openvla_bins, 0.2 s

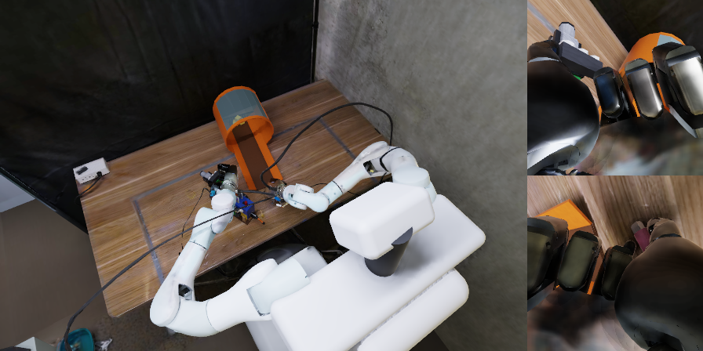R 61 102 1416, 11 44 89, 73 57 -38, 25, tips 36 -139 243, 37 -174 242, 32 -137 143, 51 -142 133, 63 -143 118. L -202 5 1274, -76 -23 61, 58 -67 46, 52, tips -47 136 237, -47 199 237, -17 148 143, 1 156 132, 19 160 122. Camera 1249, 0 -55 -83

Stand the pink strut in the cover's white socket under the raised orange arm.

128 129 130 128 128 128 66 128 128 128 128 128 128 128 128 128 128 128 128 128 128 128 128 128 128 128 128 128 20 128 128 128 128 128 128 128 128 128 128 128 128 128 128 128
